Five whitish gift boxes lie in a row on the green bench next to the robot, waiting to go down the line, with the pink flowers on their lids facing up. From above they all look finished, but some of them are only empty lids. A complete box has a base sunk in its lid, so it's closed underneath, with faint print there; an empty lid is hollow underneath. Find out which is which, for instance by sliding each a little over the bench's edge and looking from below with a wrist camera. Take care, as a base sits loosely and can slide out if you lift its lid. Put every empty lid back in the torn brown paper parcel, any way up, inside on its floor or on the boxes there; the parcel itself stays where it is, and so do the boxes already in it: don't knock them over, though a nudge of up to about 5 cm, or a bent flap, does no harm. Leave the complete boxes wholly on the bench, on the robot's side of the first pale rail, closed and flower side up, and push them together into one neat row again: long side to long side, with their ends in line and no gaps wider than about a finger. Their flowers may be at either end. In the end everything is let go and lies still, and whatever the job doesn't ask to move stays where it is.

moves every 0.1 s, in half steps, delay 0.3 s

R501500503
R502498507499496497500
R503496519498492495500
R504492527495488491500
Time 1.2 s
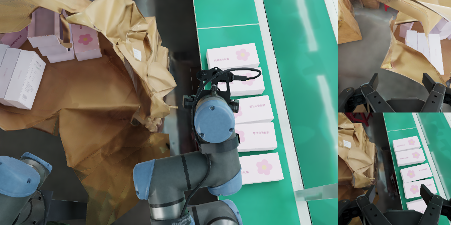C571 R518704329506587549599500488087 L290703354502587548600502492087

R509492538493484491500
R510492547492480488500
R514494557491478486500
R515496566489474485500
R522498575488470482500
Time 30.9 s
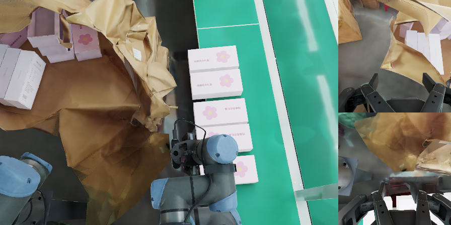C571 R495762298466593509495489599053 L290703354502587548600502492087

R504630491456498442500
R511630489463492430500
R519624490472486418500
R526612493483480412500
R533592504497472409500
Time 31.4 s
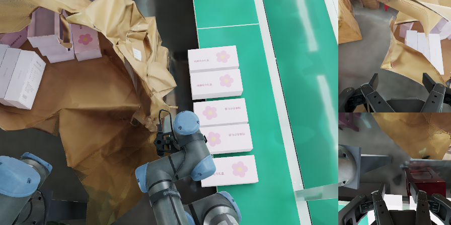C571 R495787297498598478497522598053 L290703354502587548600502492087

R533572520512464410500
R527552536525456415500
R515536549533450423500
R503522559539444434500
R487510566541440445500
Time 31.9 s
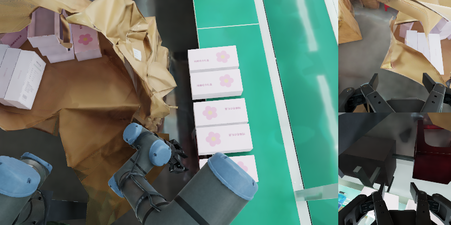C571 R501809298565573481497528596053 L290703354502587548600502492087

R474502565541442456500
R465498557535446466500
R465496546529454475500
R469496535521464485500
R479498522514478491500
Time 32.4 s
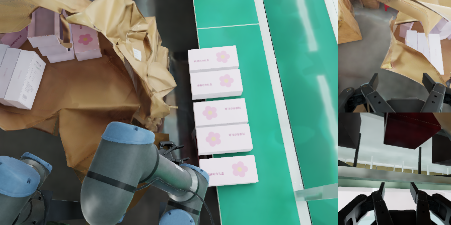C571 R499812312588533533463507593053 L290703354502587548600502492087

R490500509506490496500
hold
hold
hold
hold
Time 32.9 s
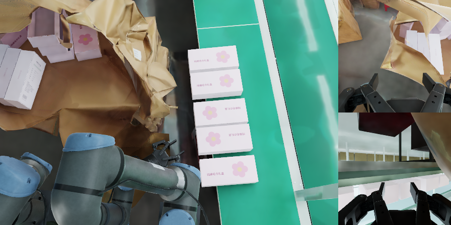C571 R494812318582519555444500583053 L290703354502587548600502492087

R503500497501504503500
R512500485506516513500
R525502469514534529500
R534502453524554544500
R533504438531570553500
R527500427537586560500
R514498420542598562500
R497490419546610563500
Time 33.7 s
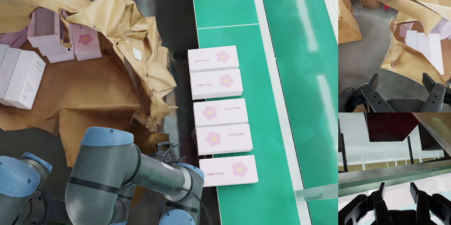C571 R499812312588531537467482593053 L290703354502587548600502492087

R479482423547616561500
R460470433545622561500
R448456447540622557500
R441442464535618553500
R442432477531610547500
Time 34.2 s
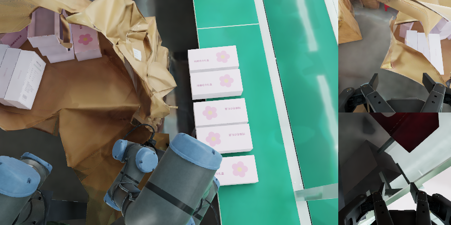C571 R499810294571568485556457571053 L290703354502587548600502492087

R447426488526600543500
R452424496520588538500
R463428501515572534500
R473442502511554526500
R487462501507532516500
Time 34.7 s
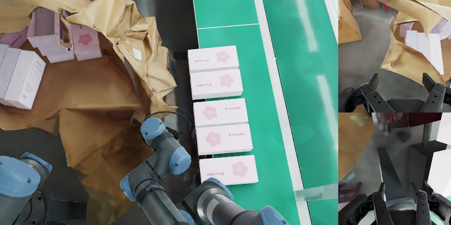C571 R487797287514593466597481488053 L290703354502587548600502492087

R493484502502514505500
R497496501
hold
hold
hold
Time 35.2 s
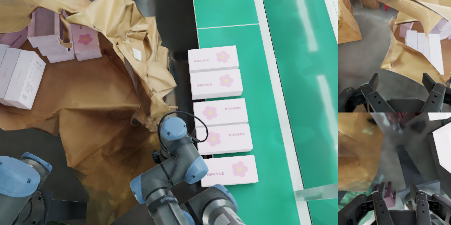C571 R482787287490595472590496457053 L290703354502587548600502492087

R506500502502508501500
R524502505503530499500
R549506506504560500500
R571510504505588498500
R584512501507602498500
R586510495505606498500
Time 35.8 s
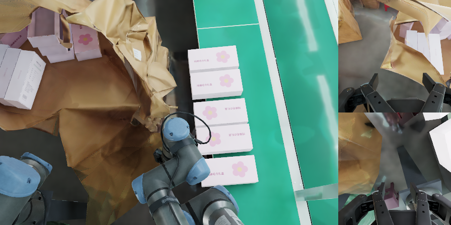C571 R485787288488596474585497447053 L290703354502587548600502492087

R580510488504600501500
R565508487502584501500
R543506489502554501500
R519502495502524501500
R505500498
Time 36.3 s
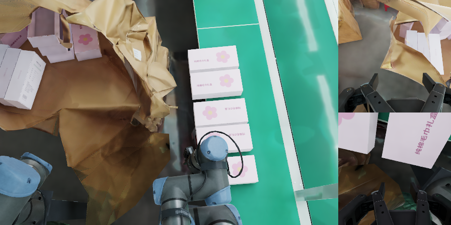C571 R502790287475597493524499403053 L290703354502587548600502492087

hold
hold
hold
R501512498
R499524497
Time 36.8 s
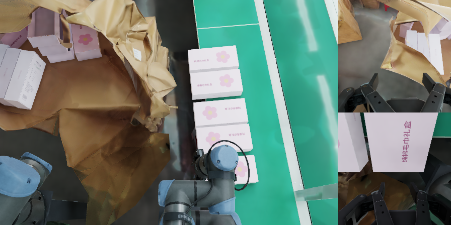C571 R506790286474597498507500400053 L290703354502587548600502492087

R499534497
R499532497
R507530498
R515528500
R520526499
R524516499
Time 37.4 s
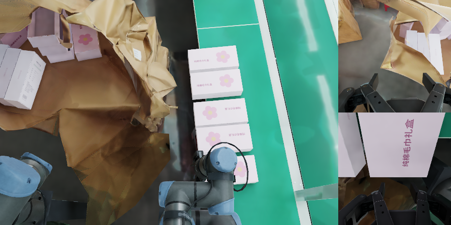C571 R506795286474597499507500400053 L290703354502587548600502492087

R530506501
R533500502
R533500502
R533500502
R535500503
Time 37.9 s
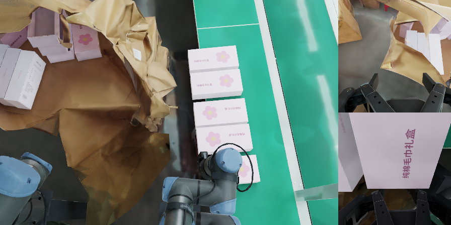C571 R511799286474596498507500400053 L290703354502587548600502492087

R535500503
R533500502
R533500502
R533500502
R533500502
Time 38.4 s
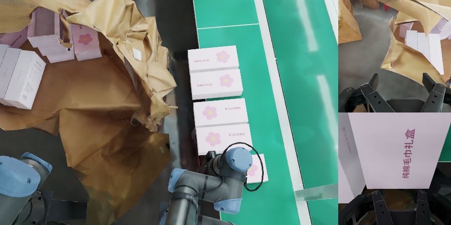C571 R519799286474596498507500400053 L290703354502587548600502492087

R533498502
R523498502
R523500502
R523500502
R531500504
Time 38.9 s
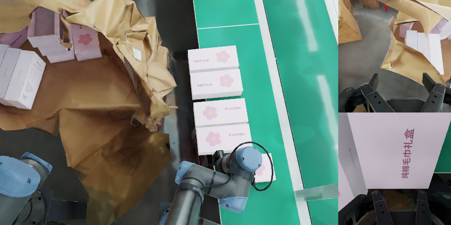C571 R526799287474596498507500400053 L290703354502587548600502492087

R527500502
R523500501
R513488501
R504476501
R497466501
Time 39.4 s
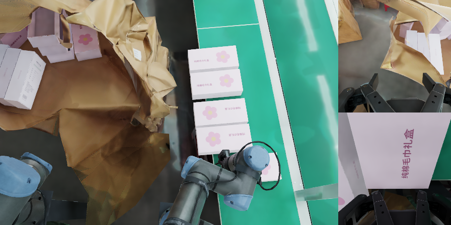C571 R531799287474596498507500400053 L290703354502587548600502492087

R497466501
R497466501
R497466501
R497478501
R499490502
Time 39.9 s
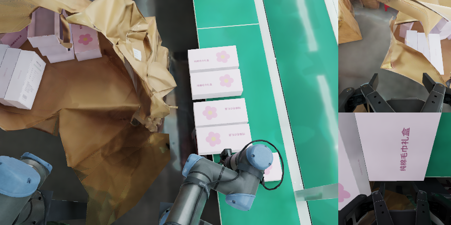C571 R532794287474596498507500400053 L290703354502587548600502492087

hold
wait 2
R492498516
R469498557
R436498604499500497500
R400500635
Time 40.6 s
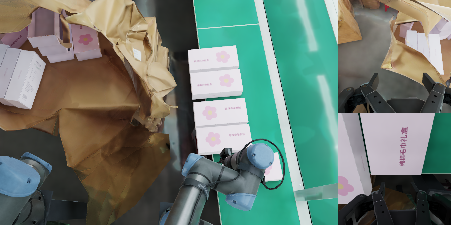C571 R532790287474597498507500400053 L290703354502587548600502492087

R376500636
R374502614
R407500573
R453500533
R488500508
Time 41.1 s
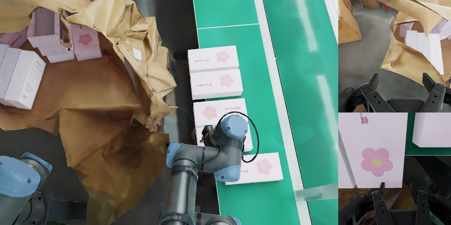C571 R513790311475597498507500400053 L290703354502587548600502492087

hold
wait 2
R500512500
R500524500
R501534498
R501532498
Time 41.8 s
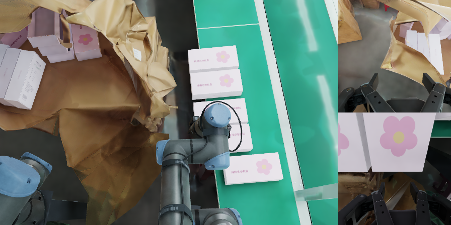C571 R504790318475597498507500400053 L290703354502587548600502492087

R509528499
R515526500
R520524499
R523516501
R530508501
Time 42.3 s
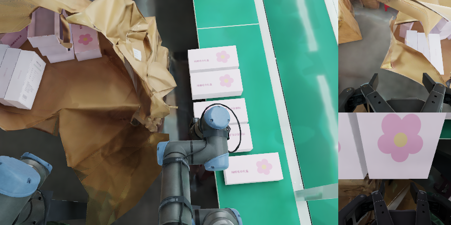C571 R505797318475597498507500400053 L290703354502587548600502492087

R535500503
R534500501
R533500502
R534500501
R535500503
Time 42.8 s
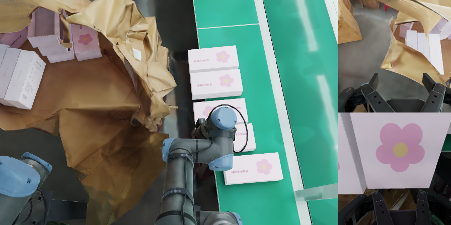C571 R511799318475597498507500400053 L290703354502587548600502492087

R533500502
R533500502
R534500501
R536500501
R533500502
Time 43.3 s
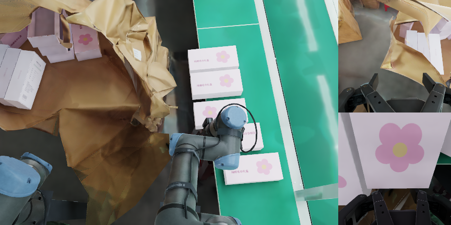C571 R518799319475597498507500400053 L290703354502587548600502492087

R533500502
R532500502
R532500502
R527500502
R523500501
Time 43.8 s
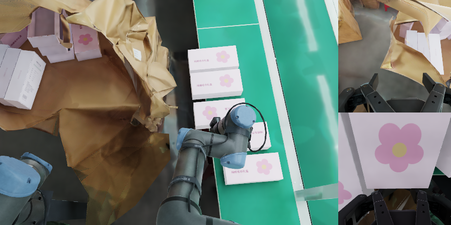C571 R526799319475597498507500400053 L290703354502587548600502492087

R513488501
R504476500
R497466501
R497464501
R497464501
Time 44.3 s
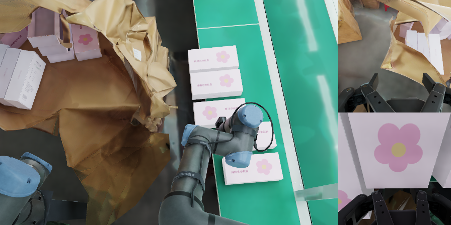C571 R530798319475597498507499400053 L290703354502587548600502492087

R497464501
R497478501
R499488502
hold
hold
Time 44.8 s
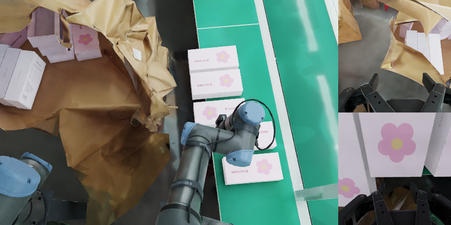C571 R530791319475597498507499400053 L290703354502587548600502492087

hold
R499496513
R497490551
R492482602
R482476654
R470476690
R454484716
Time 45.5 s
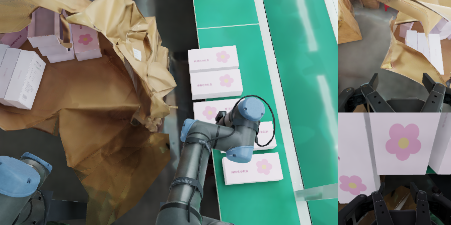C571 R529789325475597498507500400053 L290703354502587548600502492087

R434494728
R417506727
R406516712
R403524687
R404526656
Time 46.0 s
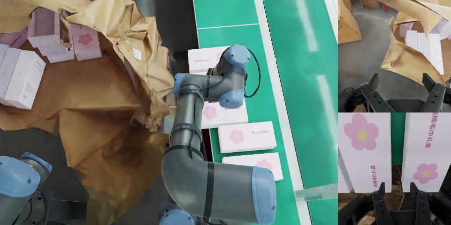C571 R520785370475597498507500400053 L290703354502587548600502492087

R420526617
R447520569499500502500
R478512530
R495504507
hold
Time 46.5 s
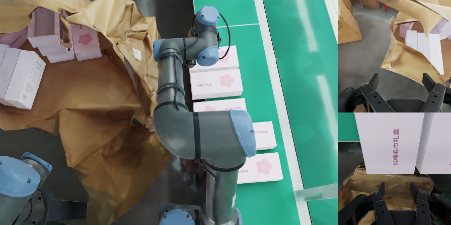C571 R500789407475597498507500400053 L290703354502587548600502492087

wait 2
R501514498
R501526498
R501536498
R503532499
R509530499
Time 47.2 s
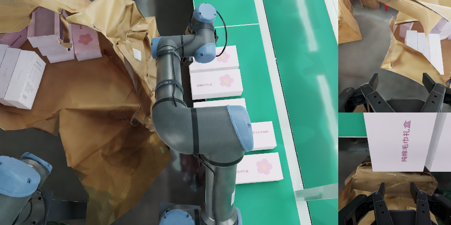C571 R498791410474597498507500400053 L290703354502587548600502492087

R515528500
R520528499
R524516499
R530508499
R534502501
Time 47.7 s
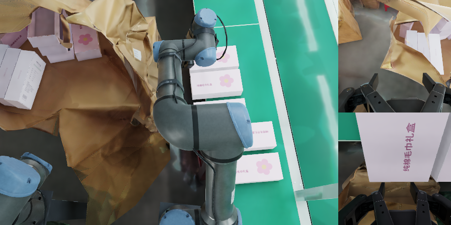C571 R500798410474597498507500400053 L290703354502587548600502492087

R533502502
R533500502
R534500501
R536500501
R534502501
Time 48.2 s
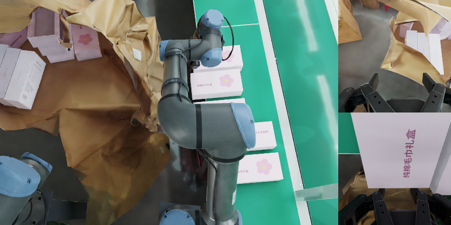C571 R506799410474597498507500400053 L290703354502587548600502492087

R533502502
R534502501
R536500501
R536500501
R533500502
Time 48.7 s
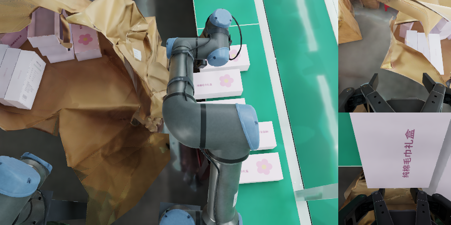C571 R513799410474597498507500400053 L290703354502587548600502492087

R533502502
R534502501
R534502501
R522488500
R506476500
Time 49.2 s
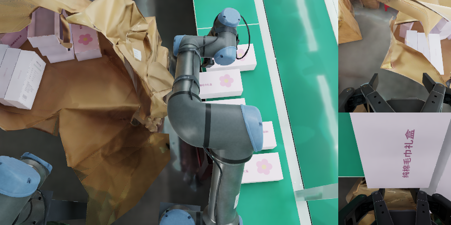C571 R521799411474597498507500400053 L290703354502587548600502492087

R498468499
R496462500
R496462500
R496472500
R497472501
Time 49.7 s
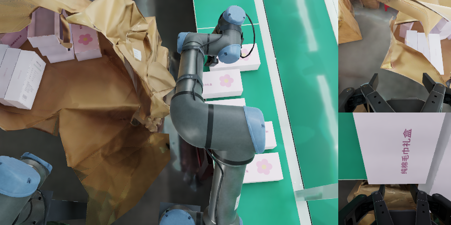C571 R524796411474597497507499400053 L290703354502587548600502492087

R497470501
R495462502
R495462502
R494462500
R497472501
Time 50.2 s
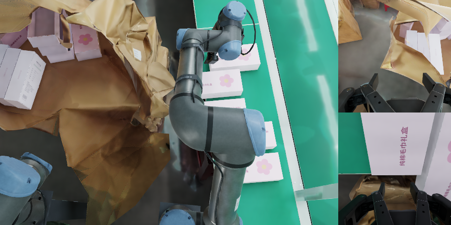C571 R523790411474597497507499400053 L290703354502587548600502492087

R497484501
R499492502
hold
hold
hold
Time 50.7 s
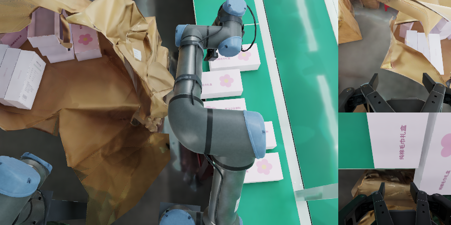C571 R523785411474597498507499400053 L290703354502587548600502492087

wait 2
R500500500489544500535
R500500500477588499535
R500500500468622498534
R503500499467622498522
R503500499467622498509
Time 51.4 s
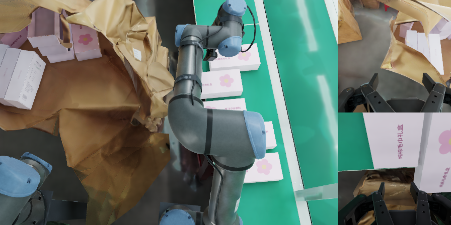C571 R522784411474597498492496400060 L290703354502587548600502492087

R500500500467622498500
R502500501468622498500
R502500501468620498500
R500500500468620498500
R500500500467622498500
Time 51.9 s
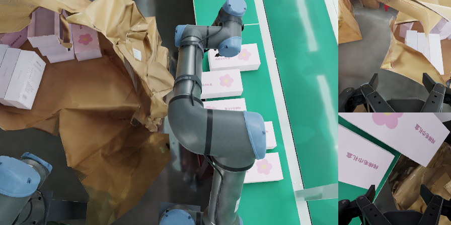C571 R522784411474597498414476454088 L290703354502587548600502492087

R500500500479578498500
R500500500490532498500
hold
hold
hold
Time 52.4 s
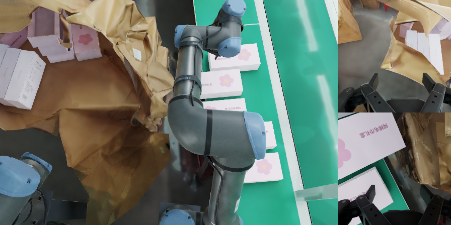C571 R522784411474597498410477537088 L290703354502587548600502492087

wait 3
R500504500497502501500
R497508497493508502500
R494512493482518502500
R490518487472528500500
R486520486464534499500
R482524480457540496500
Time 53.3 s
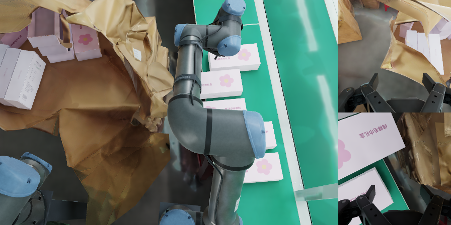C571 R522785410474596496411477539088 L290703354502587548600502492087

R482522476451544494500
R478520470444548489500
R478514463441550485500
R477510461441552481500
R478504459440550477500
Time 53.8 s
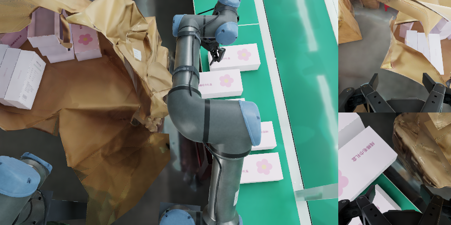C571 R519789406472592473427497568088 L290703354502587548600502492087

R478500459440546472500
R479494460441542470500
R481490460445538470500
R482486463452534470500
R483484467457528472500
